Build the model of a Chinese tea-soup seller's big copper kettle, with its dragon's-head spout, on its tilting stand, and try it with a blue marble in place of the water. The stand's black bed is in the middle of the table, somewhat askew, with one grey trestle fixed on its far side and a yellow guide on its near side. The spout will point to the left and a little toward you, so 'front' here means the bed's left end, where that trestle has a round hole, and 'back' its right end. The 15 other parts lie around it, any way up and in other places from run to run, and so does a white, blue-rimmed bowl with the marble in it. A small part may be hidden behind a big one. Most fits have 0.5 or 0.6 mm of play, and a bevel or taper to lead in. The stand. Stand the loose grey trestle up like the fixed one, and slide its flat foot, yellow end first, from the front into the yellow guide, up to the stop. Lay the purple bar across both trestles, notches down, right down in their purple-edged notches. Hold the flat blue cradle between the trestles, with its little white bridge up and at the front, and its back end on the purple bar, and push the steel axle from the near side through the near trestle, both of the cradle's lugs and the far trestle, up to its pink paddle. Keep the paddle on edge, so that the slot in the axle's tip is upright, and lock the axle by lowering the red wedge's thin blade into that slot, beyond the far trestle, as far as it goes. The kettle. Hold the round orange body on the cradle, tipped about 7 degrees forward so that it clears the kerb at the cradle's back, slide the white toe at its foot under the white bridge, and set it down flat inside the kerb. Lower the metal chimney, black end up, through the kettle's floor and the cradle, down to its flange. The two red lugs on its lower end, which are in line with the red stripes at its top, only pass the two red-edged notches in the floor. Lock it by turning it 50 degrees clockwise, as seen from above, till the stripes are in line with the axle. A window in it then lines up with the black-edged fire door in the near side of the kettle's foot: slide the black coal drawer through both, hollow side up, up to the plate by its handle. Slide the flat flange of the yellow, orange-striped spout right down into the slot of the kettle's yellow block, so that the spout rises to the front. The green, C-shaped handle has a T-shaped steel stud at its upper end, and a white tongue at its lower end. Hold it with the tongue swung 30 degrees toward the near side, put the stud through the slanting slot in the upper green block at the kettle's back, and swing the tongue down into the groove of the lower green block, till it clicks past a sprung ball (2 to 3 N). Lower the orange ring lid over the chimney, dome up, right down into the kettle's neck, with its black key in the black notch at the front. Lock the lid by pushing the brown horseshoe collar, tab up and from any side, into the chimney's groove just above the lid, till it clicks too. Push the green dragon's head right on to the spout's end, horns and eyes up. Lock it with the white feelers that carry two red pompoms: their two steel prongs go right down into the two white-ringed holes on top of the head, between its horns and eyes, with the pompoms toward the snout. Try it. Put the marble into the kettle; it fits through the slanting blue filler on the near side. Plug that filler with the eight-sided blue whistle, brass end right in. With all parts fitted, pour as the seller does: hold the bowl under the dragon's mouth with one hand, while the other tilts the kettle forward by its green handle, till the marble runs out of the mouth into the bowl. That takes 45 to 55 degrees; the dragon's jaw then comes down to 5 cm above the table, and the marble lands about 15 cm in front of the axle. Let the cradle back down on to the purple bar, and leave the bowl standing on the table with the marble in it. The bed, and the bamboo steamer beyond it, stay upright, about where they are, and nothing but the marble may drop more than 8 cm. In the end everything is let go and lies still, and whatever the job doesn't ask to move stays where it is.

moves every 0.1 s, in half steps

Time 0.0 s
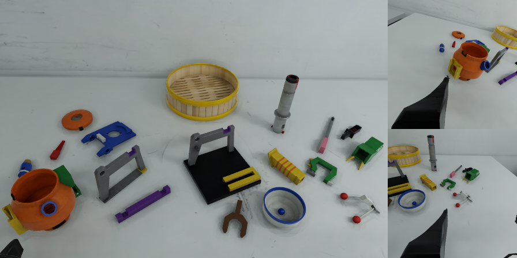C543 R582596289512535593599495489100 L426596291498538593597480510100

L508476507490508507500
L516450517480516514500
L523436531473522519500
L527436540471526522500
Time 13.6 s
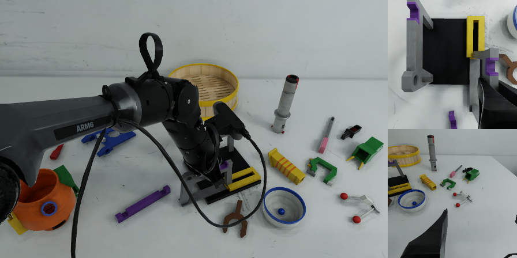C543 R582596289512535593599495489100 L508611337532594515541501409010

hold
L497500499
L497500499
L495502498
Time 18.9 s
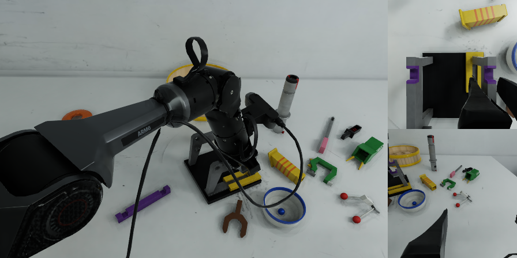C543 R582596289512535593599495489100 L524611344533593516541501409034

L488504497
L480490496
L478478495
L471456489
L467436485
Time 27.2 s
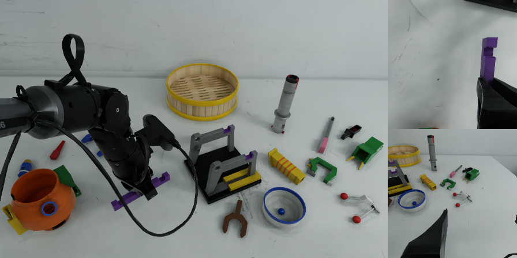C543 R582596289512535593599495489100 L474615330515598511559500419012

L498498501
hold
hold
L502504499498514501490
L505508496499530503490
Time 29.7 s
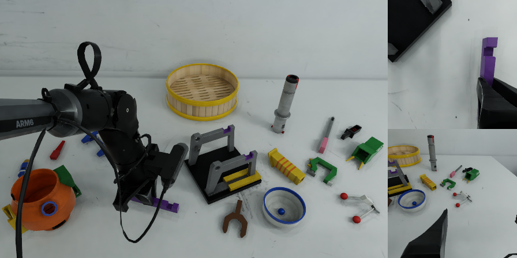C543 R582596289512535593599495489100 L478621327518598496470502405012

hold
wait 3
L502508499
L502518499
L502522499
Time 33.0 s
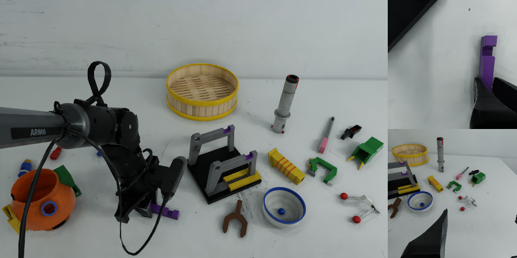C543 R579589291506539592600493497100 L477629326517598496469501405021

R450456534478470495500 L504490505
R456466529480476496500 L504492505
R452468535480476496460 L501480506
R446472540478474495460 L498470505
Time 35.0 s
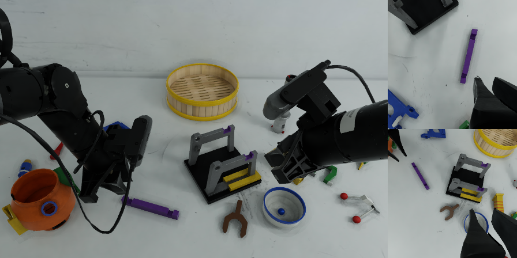C543 R529580322466579552576490565028 L467605325528596505490509401021

R433528513488480492500 L482472495505476487500
R421534514487476491500 L480466494506472484500
R442526509490482493500 L483474497504478489500
R443530504490482492500 L485474496506478489500
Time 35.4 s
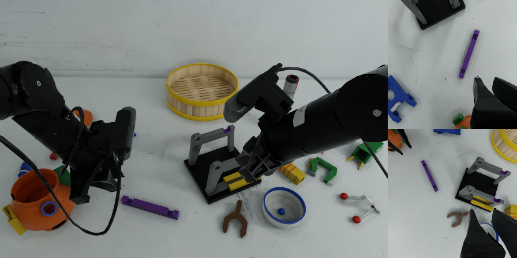C543 R519585324464583543568491573028 L465601324533594512502512401021

R435536503490480492500 L482472495505476487500
R425544504487476491500 L481468493507472486500
R445534501490482493500 L485476496504478489500
R446536496490482493500 L485476496506478489500
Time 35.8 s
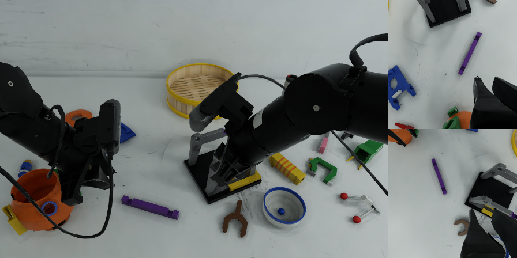C543 R509591325464586535560492580028 L462597322537591518514514402021

R440542494490480492500 L482474495505476487500
R429550493489478490500 L480470494506472484500
R448540491490484493500 L486476498506478489500
R449542490490484493500 L487478495506478489500
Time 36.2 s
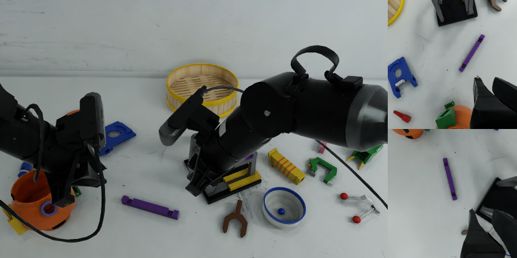C543 R499598325464589528551494586028 L460593321540588525526516405021

R447548489490480492500 L484476494505476487500
R435556488489476490500 L483472492506472484500
R454544486490482493500 L485478496505478487500
R459550488490482493500 L485478496505478487500
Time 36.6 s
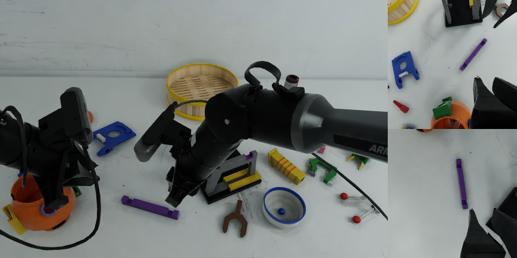C543 R490605324466592520542496591028 L458590320542585532537516409021

R461560491490478492500 L483476492507474486500
R458568495489476490500 L481474491508472483500
R472550491490482493500 L478470490509466481500
R487526491494490496500 L474466487510462478500
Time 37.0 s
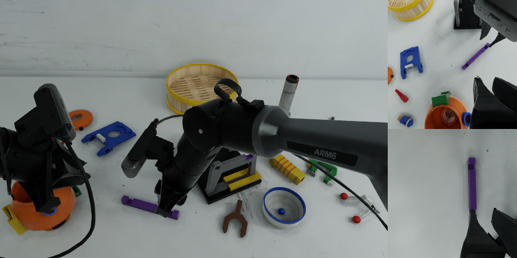C543 R485615324468594512533499594028 L455586318544580542551516416021

R494508492 L474464486511460475500
R495500494 L472464486512460473500
R497502493 L472466486512460473500
R497502493 L474470486513460474500
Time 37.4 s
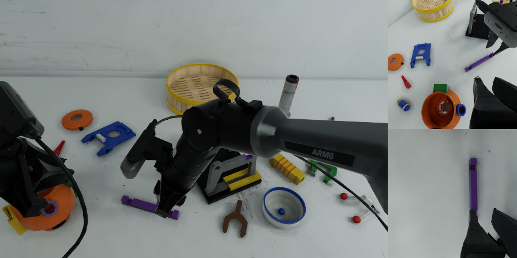C543 R485615324467594512532499595028 L451581315544572554568514428021

R498502495 L481478491509470481500
R498502496 L481482493508474483500
L481482491508474483500
L482482490508474483500
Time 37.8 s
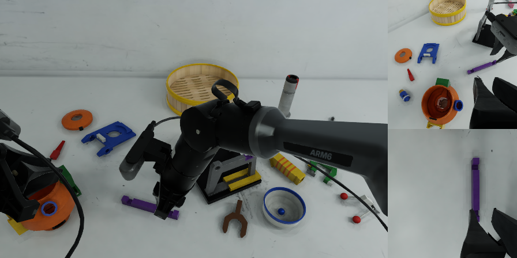C543 R485615324468594511531500595028 L448578312541564565580510440021

L487486495507480486500
L487488495505482487500
L485490496507482486500
L484488494507480486500
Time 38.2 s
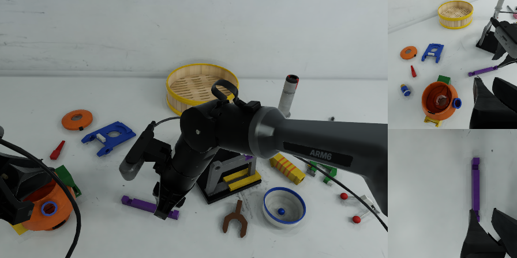C543 R485615323468594511531500595028 L446577311539560570585506448021

L483488492509480485500
L487488495506484489500
L491492500504490494500
L494494501503492497500
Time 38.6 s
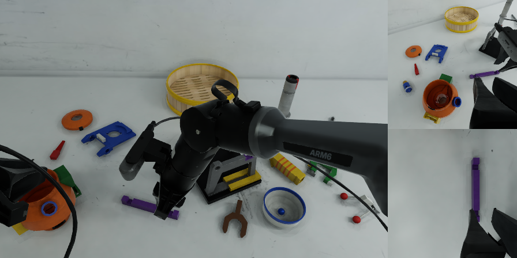C543 R485615324468594511531500595028 L444575310536556574589503454021

L496496502503494497500
hold
hold
hold
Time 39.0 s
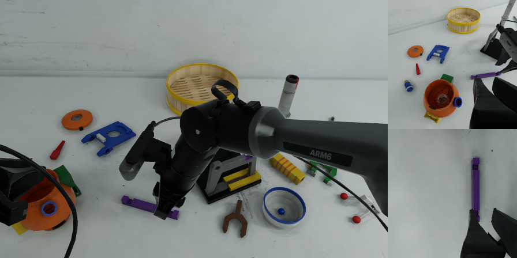C543 R485615324468594511531500595028 L444575310535555575590503456021

hold
hold
hold
hold
R494520507
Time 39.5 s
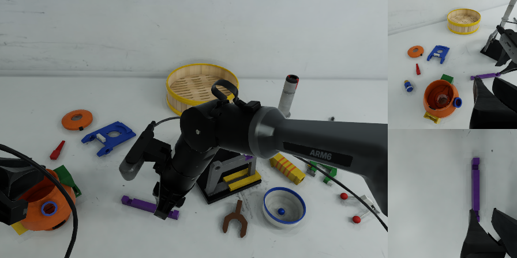C543 R485615324468594511531500595028 L444575310535555576590503456021

R488536512
R484544514
R488530512
R488522512
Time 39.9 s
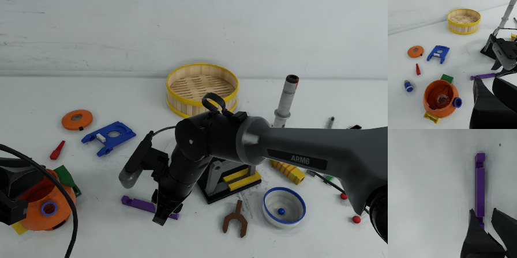C543 R484622324469595509531501595028 L444575310535555576590503456021

R485518511
R485518511
R486516508
R488514508
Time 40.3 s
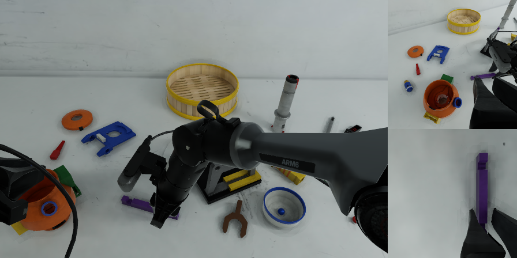C543 R482626325469595509531501595028 L444575310535555576590503456021

R490508507
R488508508
R488510508
R488510508
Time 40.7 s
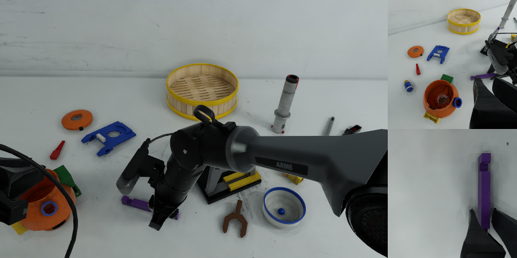C543 R481628325469595509531501595028 L444575310535555576590503456021

R493506508
R494500507
R494496507
R494496507
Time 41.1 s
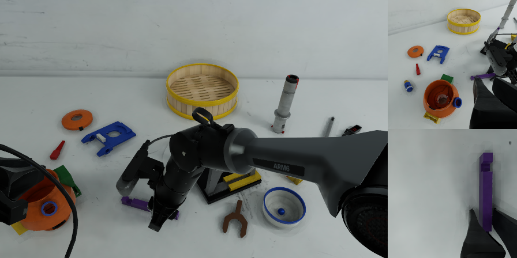C543 R481629325469595509531501595028 L444575310535555576590503456021

R494496507
R495498504
R497498503
hold
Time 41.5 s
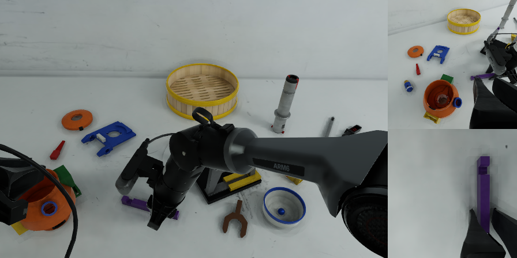C543 R481628326468594511531500595028 L444575310535555576590503456021

hold
hold
R500500500500500500472
R500500500500500500472
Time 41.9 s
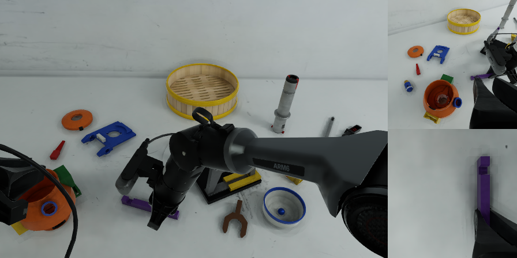C543 R481628326468594511531500595012 L444575310535555576590503456021

R500500500500500500487
R500500500500500500489
R500500500500500500489
R500500500500500500489
R502476499
R504452500
R506432499
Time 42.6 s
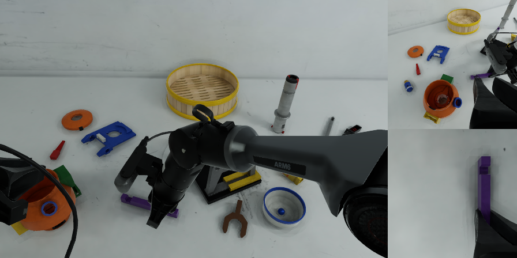C543 R480627326468594510531500595011 L444575310535555576590503456021

R510418498
R510438498
R511466499
R511486499
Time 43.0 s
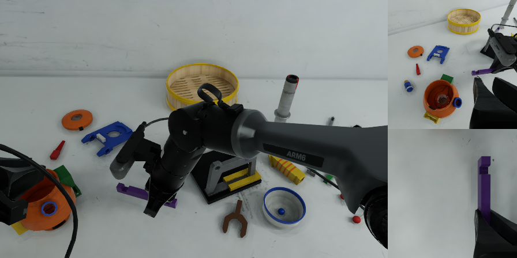C543 R480618326467594510531501595012 L444575310535555576590503456021

R511492499
R509492500
R509492500
R507492501
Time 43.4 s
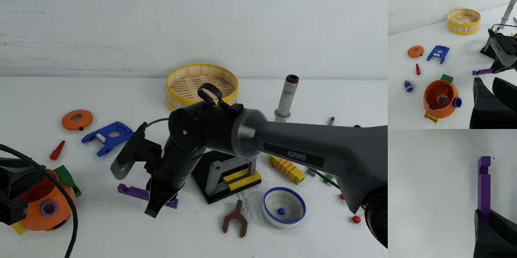C543 R480617326468594510531501595012 L444575310535555576590503456021

R505492502
R503494501
hold
hold
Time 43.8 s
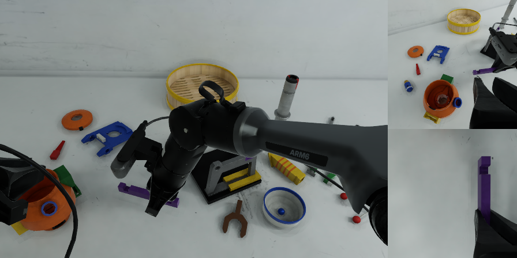C543 R481616326468594510531500595012 L444575310535555576590503456021

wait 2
R520468519500512500490
R539438537500524500490
R559414552500534500490
R570408558500540500490
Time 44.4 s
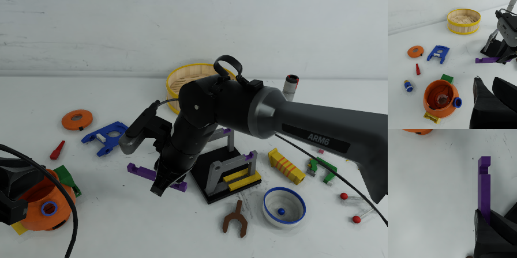C543 R486606331469594514543500590012 L444575310535555576590503456021

R578418555499542498490
R581426551497542499490
R581444547497542499490
R579456543497540499490
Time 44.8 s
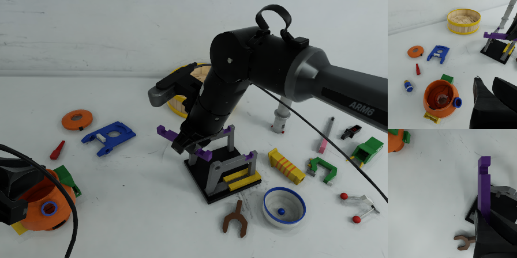C543 R499594340474594521563500578012 L444575310535555576590503456021

R558474531499530498490
R559490532499530498490
R565498536500534500490
R574516541500540500490
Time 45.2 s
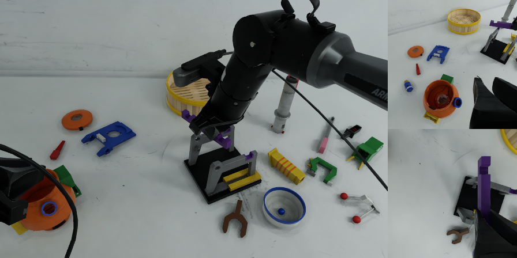C543 R509591345479594525576500565012 L444575310535555576590503456021

R572528537500538500490
R556532532500530500490
R542534525503522501490
R532532518503518501490
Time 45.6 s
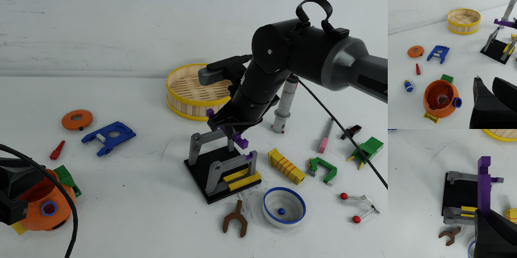C543 R517595349483595527585500552012 L444575310535555576590503456021

R527532516503514503490
R522526514503512501490
R519522513503510501490
R517518512503508501490
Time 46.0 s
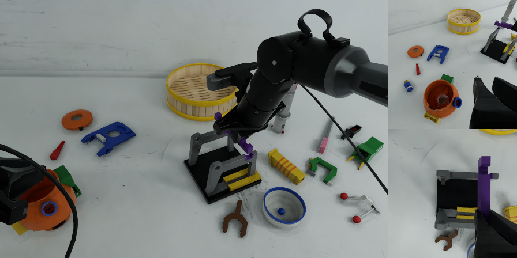C543 R521600350485595529589500546012 L444575310535555576590503456021

R516518510503506501490
R516518510503506501490
R514518511503506501490
R513514509503506501490
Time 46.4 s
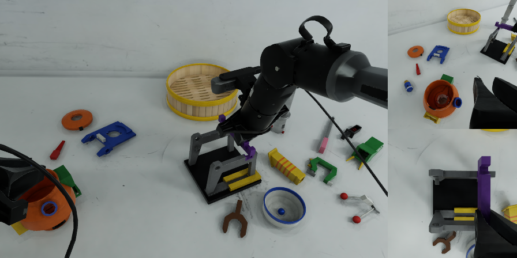C543 R523602351486595529590500543012 L444575310535555576590503456021

R509510509
R505508506
R504506505
R504506505
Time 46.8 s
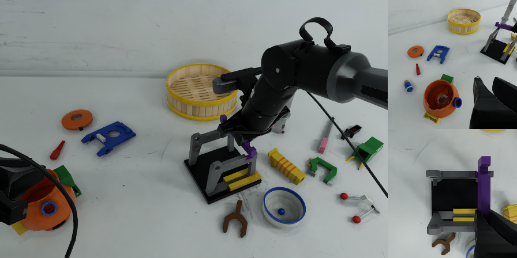C543 R524602351486594530591500542012 L444575310535555576590503456021

R504506505
R502504505
R502502504
hold
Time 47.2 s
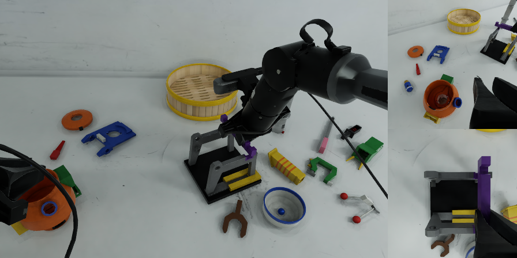C543 R524603352486594531591500542012 L444575310535555576590503456021

hold
hold
R501508497
R500512496501500497490
R500510496
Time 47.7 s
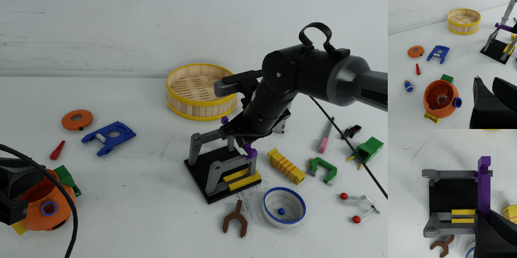C543 R525604352487594531591499541012 L444575310535555576590503456021

R498504496
R497498497
R495496498
R495496498
R495496498
R495496498
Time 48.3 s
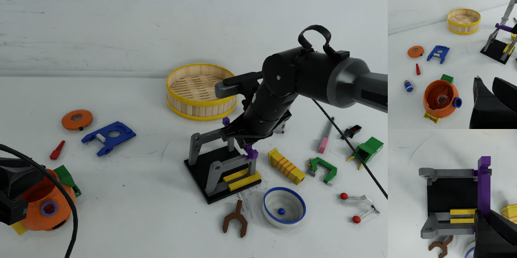C543 R525605352487594531591499541012 L444575310535555576590503456021

hold
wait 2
R495500498
R495498498
hold
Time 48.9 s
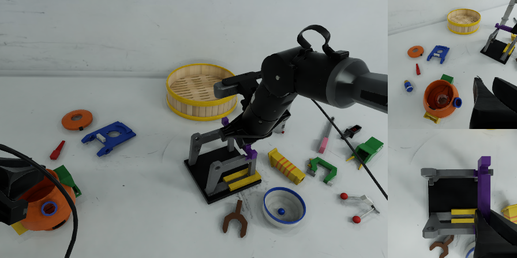C543 R525604351487594531591499541012 L444575310535555576590503456021

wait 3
R501502502
R501504502
R501508502
R501512502
R501514502
R503518501
